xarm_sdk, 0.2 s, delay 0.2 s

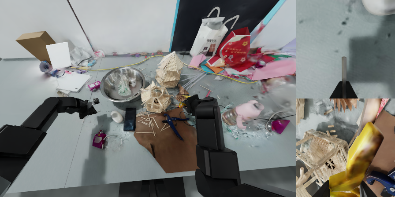R 468 -189 135, 47 33 -82, -76 -31 -56, 30. L 445 387 61, 12 -24 -96, -90 -44 0, 3. Base. Camera 217 25 650, 49 1 -87, 0 -100 -1
right.set_servo_cartesian([468.1, -189.3, 135.3, -145.4, 6.0, -63.5])
right.set_gripper_position(255)
left.set_servo_cartesian([445.3, 387.3, 60.6, 179.9, -15.5, -64.1])
left.set_gripper_position(26)
base.move(0.0, 0.0, 0.0)

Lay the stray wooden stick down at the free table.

right.set_servo_cartesian([446.6, -184.1, 155.3, -140.8, 6.4, -55.5])
right.set_gripper_position(194)
left.set_servo_cartesian([433.8, 391.9, 26.3, 179.7, -14.7, -64.9])
left.set_gripper_position(5)
base.move(-0.2, 0.0, 0.0)
